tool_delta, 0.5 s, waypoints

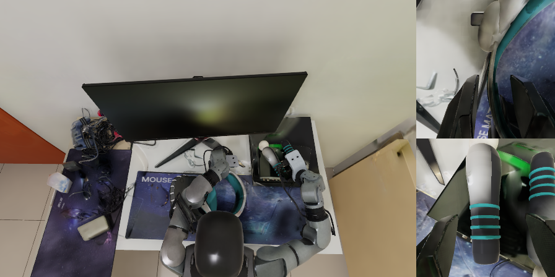R 304 867 301, -24 75 61, 90 -5 42, 59. L 32 976 318, -2 100 2, 18 3 -98, 29. Camera 1047, 0 90 44, 100 0 0

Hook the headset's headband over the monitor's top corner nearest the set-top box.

R504497493502500501501 L498498504501499500499
